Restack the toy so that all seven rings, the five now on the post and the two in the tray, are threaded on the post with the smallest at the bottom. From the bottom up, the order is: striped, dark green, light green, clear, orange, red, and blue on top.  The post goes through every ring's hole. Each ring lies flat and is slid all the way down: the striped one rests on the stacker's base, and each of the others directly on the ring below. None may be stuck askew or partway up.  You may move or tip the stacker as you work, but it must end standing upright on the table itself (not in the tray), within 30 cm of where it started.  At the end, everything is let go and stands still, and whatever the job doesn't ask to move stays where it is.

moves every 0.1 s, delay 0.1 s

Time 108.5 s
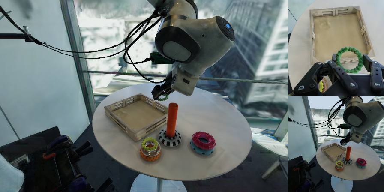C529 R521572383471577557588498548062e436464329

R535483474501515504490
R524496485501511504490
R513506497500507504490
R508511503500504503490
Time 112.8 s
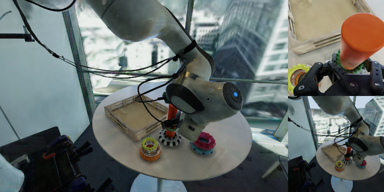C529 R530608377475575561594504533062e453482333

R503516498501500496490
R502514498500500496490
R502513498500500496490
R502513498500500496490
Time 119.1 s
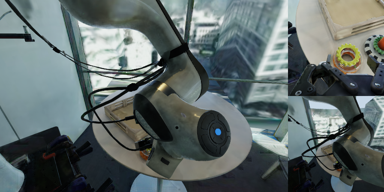C529 R506604351477572566594500534081e443467321

hold
hold
R499507506
R499512512
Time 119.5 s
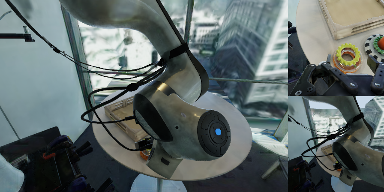C529 R506604351477572566594500534081e443467322

R499516515
R499517513
R500518510
R500517508
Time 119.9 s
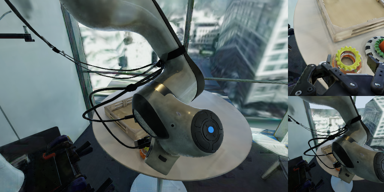C529 R505607355477572566594500533081e444468323

R501516507
R502515506
R502515506
R502516506
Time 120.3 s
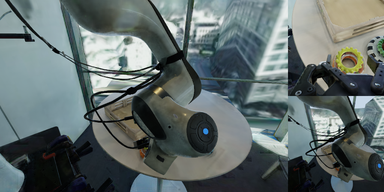C529 R505609356477572566595501532081e445469324

R502516506
R503514505
R504511504
R505509503
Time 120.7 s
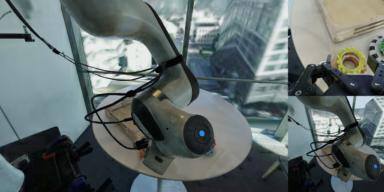C529 R504612357477572565595502532081e445470325

R505507502
R505507502
R505507502
R505507502
R505507502
R505506502
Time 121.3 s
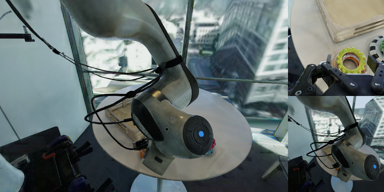C529 R504612357477572565594501533081e446470325

R505505502
R504503501
R504501500
R503500499
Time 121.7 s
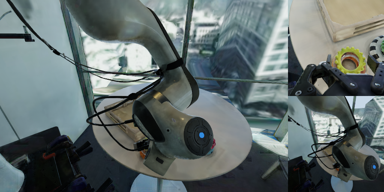C529 R504614358476572565594501534081e447471325

R503500499
hold
hold
hold
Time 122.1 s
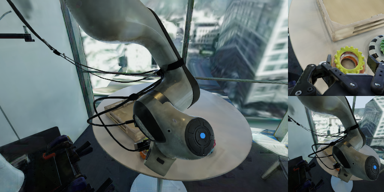C529 R505614358477572565594500534081e447472325

R501499500500500500460
R500499500500500500460
R500499500500500500460
R500499500500500500467
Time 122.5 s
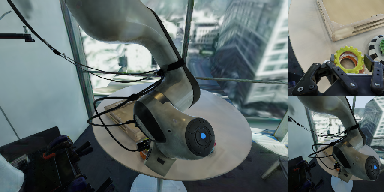C529 R505614358477572565594500533065e447472325

R500499500500500500470
R500499499500500500470
R500500499500500500470
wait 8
R497487499
R495475498
R497454500
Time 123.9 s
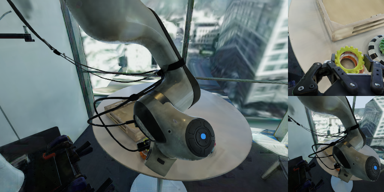C529 R506613358477572566594500534065e446470324

R498436501
R502420507498500501490
R505412511
R510412518498501502490
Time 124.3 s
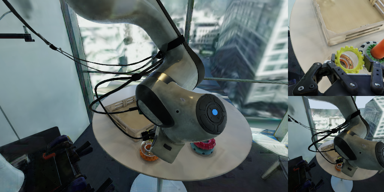C529 R511596359478573565594498534065e439464322

R516416523498501502490
R524425527497501503490
R531433530497500503490
R537453532497500504490
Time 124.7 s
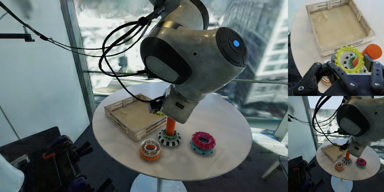C529 R519572367481574564594496533065e432459321

R540471533497499504490
R530499523496499504490
R519521515496499504490
R508530507497499505490
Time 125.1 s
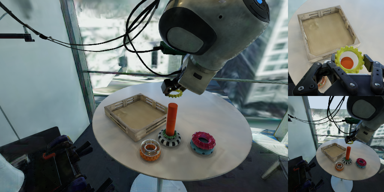C529 R530565375481575563594496533065e434461324

R503529503498499504490
R502517502499500503490
R502507503
R502500503
